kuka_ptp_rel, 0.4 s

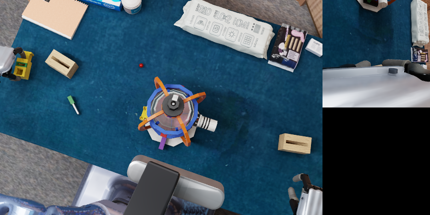R joints 19 -46 -22 -115 -85 105 6, 307 -385 284, 39 52 -76, 88 2 47, 19, tips -23 86 131, -28 124 131, -29 84 76, -47 87 73, -63 88 64. L joints 2 -78 -57 -60 142 19 -44, 378 569 83, 9 -44 -89, 98 19 0, 63, tips 33 67 137, 38 149 134, 36 85 76, 53 87 71, 71 91 66. Camera 214 -22 1363, 16 6 -99, 35 -94 0

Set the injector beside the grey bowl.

R: GRIP(26.2)
L: PTP_REL {A1 -11.03, A2 16.58, A3 15.80, A4 -4.90, A5 -1.77, A6 -6.67, A7 -7.27}
L: GRIP(17.4)
